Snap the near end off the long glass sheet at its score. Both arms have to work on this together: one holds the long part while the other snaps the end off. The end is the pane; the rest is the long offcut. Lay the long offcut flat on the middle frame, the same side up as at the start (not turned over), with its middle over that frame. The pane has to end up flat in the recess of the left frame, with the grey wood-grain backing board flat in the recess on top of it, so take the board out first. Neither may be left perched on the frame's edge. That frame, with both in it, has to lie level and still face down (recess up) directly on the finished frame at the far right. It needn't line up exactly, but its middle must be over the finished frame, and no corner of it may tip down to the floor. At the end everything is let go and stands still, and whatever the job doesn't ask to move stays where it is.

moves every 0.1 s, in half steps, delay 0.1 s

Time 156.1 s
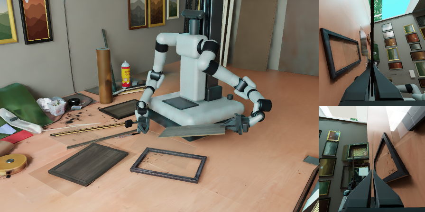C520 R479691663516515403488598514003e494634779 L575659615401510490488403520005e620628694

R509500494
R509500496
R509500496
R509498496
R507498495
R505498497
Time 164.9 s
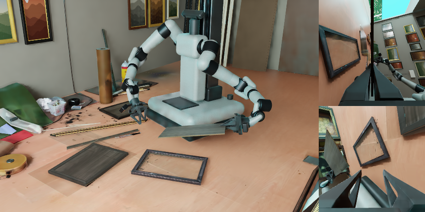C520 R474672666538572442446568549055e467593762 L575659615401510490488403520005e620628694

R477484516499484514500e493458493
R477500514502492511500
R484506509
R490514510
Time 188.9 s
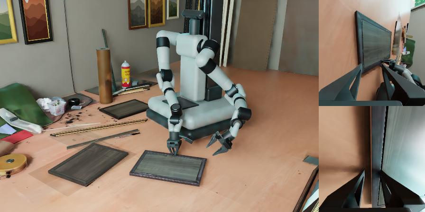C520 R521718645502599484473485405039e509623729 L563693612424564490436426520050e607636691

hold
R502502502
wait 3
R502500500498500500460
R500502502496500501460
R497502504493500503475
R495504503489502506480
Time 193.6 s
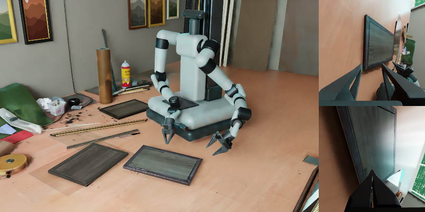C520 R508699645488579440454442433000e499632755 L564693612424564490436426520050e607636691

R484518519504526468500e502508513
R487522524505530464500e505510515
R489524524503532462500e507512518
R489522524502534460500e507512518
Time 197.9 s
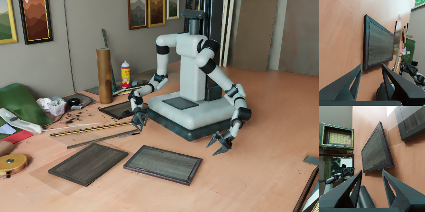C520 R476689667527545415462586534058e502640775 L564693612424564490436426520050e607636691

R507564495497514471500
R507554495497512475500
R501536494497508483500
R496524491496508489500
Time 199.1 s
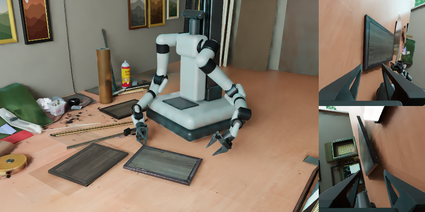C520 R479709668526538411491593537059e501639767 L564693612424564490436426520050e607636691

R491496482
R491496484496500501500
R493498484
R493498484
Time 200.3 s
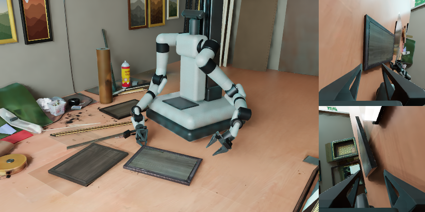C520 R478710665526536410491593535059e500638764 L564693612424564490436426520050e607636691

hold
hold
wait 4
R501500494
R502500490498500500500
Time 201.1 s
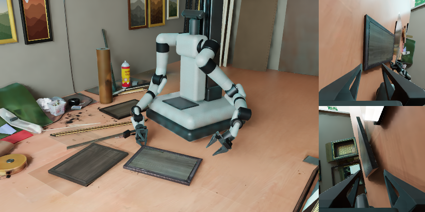C520 R478710665526536411491593535059e499638763 L564693612424564490436426520050e607636691

R502498480496500499500
R503500474496498499500
R503498472
R501494472
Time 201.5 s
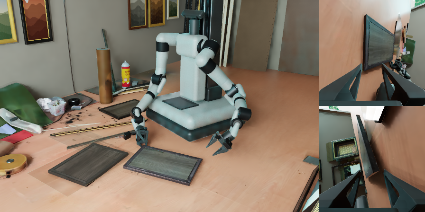C520 R479711661527534410491594533059e498636759 L564693612424564490436426520050e607636691

R501494474
R503498476
R504498478
R502498480
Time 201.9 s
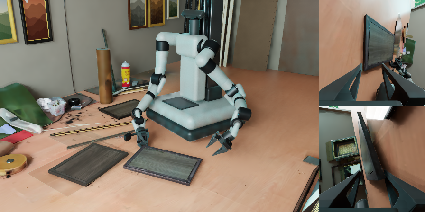C520 R481710656528534410491594533059e497635754 L564693612424564490436426520050e607636691

R496498487
R496498489
R496498489
R498496487
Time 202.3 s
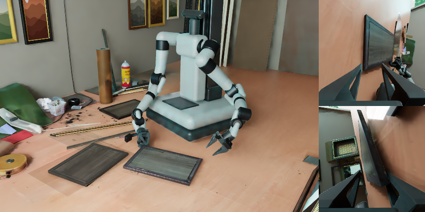C520 R482711654528535410490594533059e497634751 L564693612424564490436426520050e607636691

R498496487
R497494485
R497494485
R496494489
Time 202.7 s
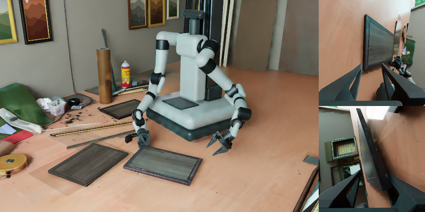C520 R482711652528535411490594534059e497633749 L563693612424564490436426520050e607636691

R496492491
R495492493
R495492493
R495492493
R495492493
R495492495
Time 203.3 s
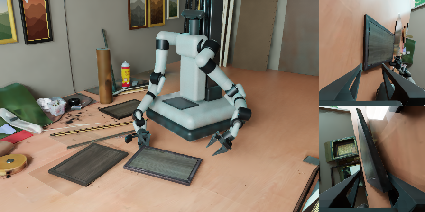C520 R482711652528535410491594534059e496632749 L563693612424564490436426520050e607636691

R497494495
R498496498
R496496497
R498496498
R498496498
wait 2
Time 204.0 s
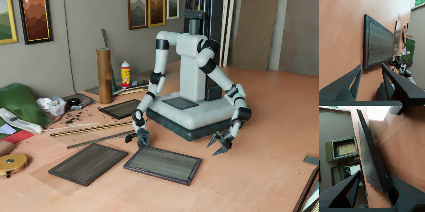C520 R482710651528534410490594533059e496632748 L564693612424564490436426520050e607636691

hold
R500500502496500499460
R502498502494500501460
R502492502491500502460
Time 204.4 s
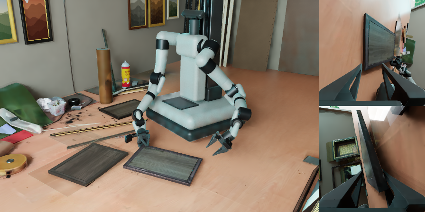C520 R481708650527530409491595529025e496632749 L564693612424564490436426520050e607636691

R501488504487500504473
R510502514489498506479
R518512524489496504481
R516514525491496504483
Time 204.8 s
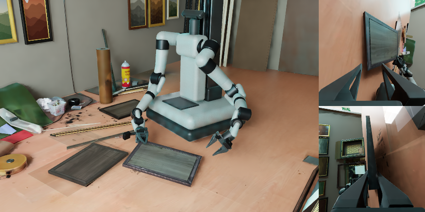C520 R480703648526520406488598518017e497633751 L564693612424564490436426520050e607636691

R512508523491496504484
R513502517489498504484
R514500513487498504490
R514502513490498500490
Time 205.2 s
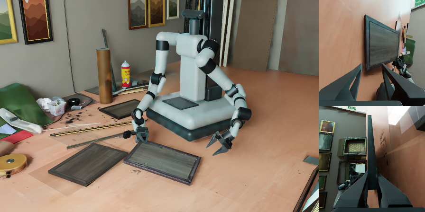C520 R480702652527515405483598511017e497634754 L563693612424564490436426520050e607636691

R513500509492498498490
R509494508493500497490
R504490509495500493490
R498480512492502488490
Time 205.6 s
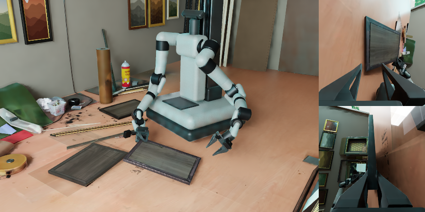C520 R480701653527512404483598507017e497635755 L563693612424564490436426520050e607636691

R494472511490502486490
R492466511489502486490
R490462510489504486490
R486454508485504483490
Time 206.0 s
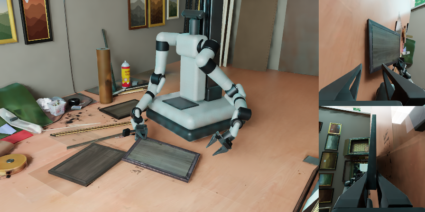C520 R478697656528508404490599505017e497636759 L563693612424564490436426520050e607636691

R487452506485504483490
R489452506485504485490
R483450503483506484490
R489460502486504487490
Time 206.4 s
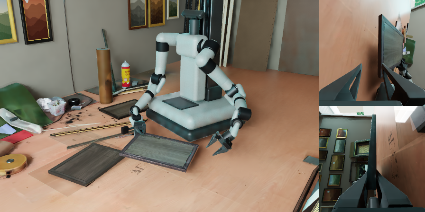C520 R474691658525499403499600499017e497636762 L563693612424564490436426520050e607636691

R495468503490502490490
R498474500489502492490
R498482498491502494490
R503486496493502495490
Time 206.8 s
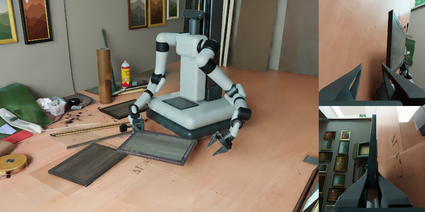C520 R474689658525498403501600498017e497637763 L563693612424564490436426520050e607636691

R505486497493502495490
R505484497491502494490
R503484496491502494490
R501484496493500495490
R501490496
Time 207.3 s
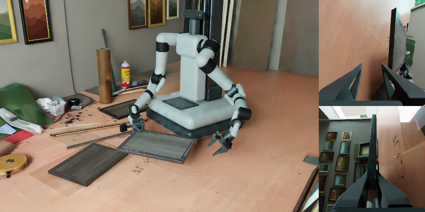C520 R474687658525495403503600496017e497637763 L563693612424564490436426520050e607636691

R503496496
R502498498
hold
hold
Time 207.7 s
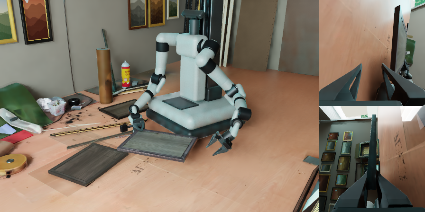C520 R474687658525494403504600495017e498637763 L563693612424564490436426520050e607636691

hold
R491498506500502500490
R481498513500506500490
R459498531500510502490
R447500543504512503490
R441502554506514503490
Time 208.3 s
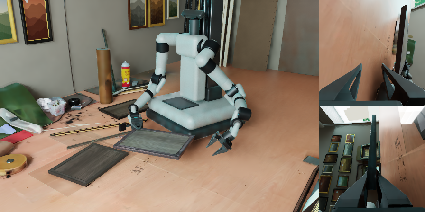C520 R468686663518492402504600493017e498638766 L563693612424564490436426520050e607636691

R445502555506514503490
R454504550504512501490
R455506553506512501490
R453504556506512501490
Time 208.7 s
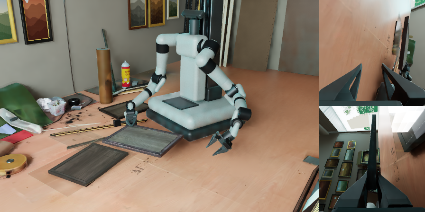C520 R457685672508493401503600494017e499638773 L563693612424564490436426520050e607636691

R450500560504514503490
R466502540504510503490
R472502541506508503490
R464502550506510503490
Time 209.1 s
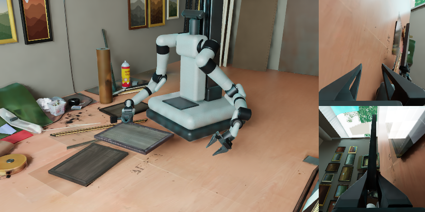C520 R449685681500494400502600494017e500639778 L563693612424564490436426520050e607636691

R453500564504514501490
R462502548506512503490
R473500544506510503490
R474498550504510501490
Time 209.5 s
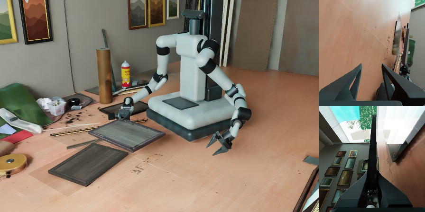C520 R442684692490494401502600494017e502640784 L563693612424564490436426520050e607636691

R463498566504514501490
R468502551507510503490
R477502546506508503490
R478498553504510501490
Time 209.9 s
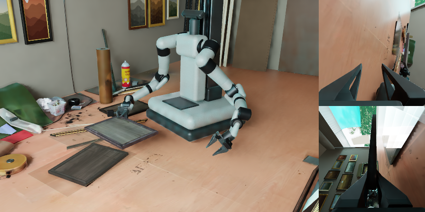C520 R436684703481494402502600494017e505640788 L563693612424564490436426520050e607636691

R468498569504514501490
R472500552506510503490
R481500547506508503490
R481496555504512503490
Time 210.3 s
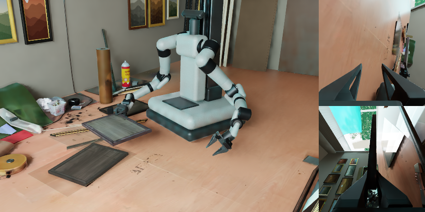C520 R432684712474495404501600494017e508640792 L563693612424564490436426520050e607636691

R474498574506516501490
R477502555508510502490
R487502546508508502490
R485496556504510503490
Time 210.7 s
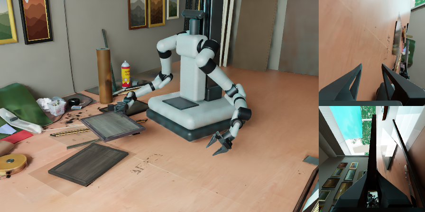C520 R428683725464496407501600495017e512640797 L563693612424564490436426520050e607636691

R479496575504516503490
R484498554506510503490
R491496549504510503490
R489492555504510503490
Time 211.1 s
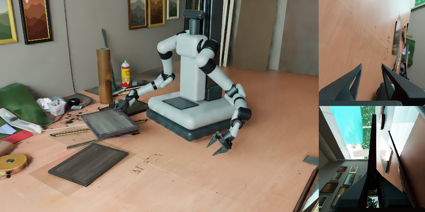C520 R426684737455496411500600495017e516640800 L563693612424564490436426520050e607636691

R485494577504516501490
R487498555506510501490
R495498546506508501490
R498496555506510503490
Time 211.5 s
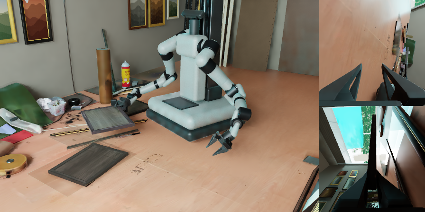C520 R425683749447497415500600496017e521640802 L563693612424564490436426520050e607636691

R496496577506516501490
R493498556506510501490
R499498547504510501490
R499496557504512503490
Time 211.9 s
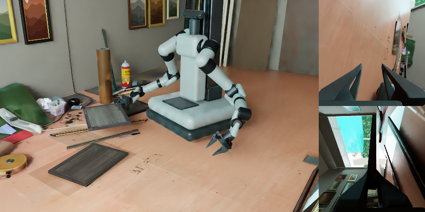C520 R425684759440497420500600497017e525640804 L563693612424564490436426520050e607636691

R501496578504516503490
R500498551504510501490
R503498547504510501490
R505496560504514503490
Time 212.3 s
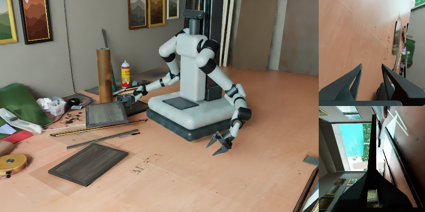C520 R427684773432498427500600498017e531639806 L563693612424564490436426520050e607636691

R507496579504518503490
R505498550504510503490
R506498544504510501490
R509494557504512503490
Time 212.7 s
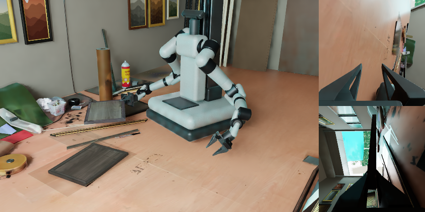C520 R429685784425498434499600499017e536639806 L563693612424564490436426520050e607636691

R516494576504518503490e526502491
R511498551504510501490e515506487
R514502543502510500490
R520502547502512500490
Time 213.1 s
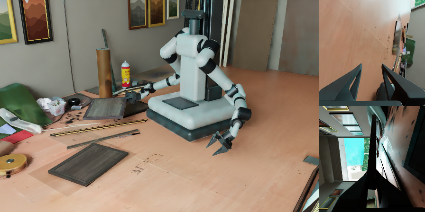C520 R433685794419499441499600499017e540639804 L563693612424564490436426520050e607636691

R523498570504518503490
R515498552504512501490
R516500546504510501490e507504485
R520496553504512503490e508506477
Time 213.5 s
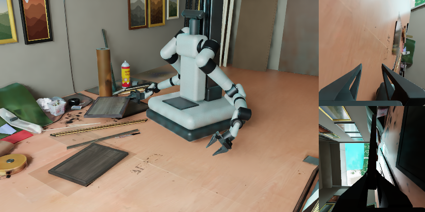C520 R439686805414499449499600500017e545639803 L563693612424564490436426520050e607636691

R524498568504518503490
R509494540504510503490
R517498540504510501490
R527498552504514501490e508504481
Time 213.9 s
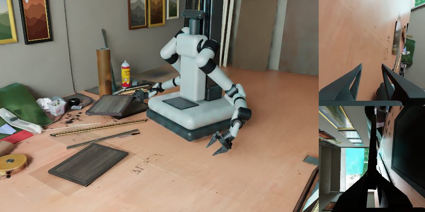C520 R444687814409499458499600501017e548640799 L563693612424564490436426520050e607636691

R537498570504520503490e509506475
R522504545502512500490
R515502527502508500490
R523494539504512503490
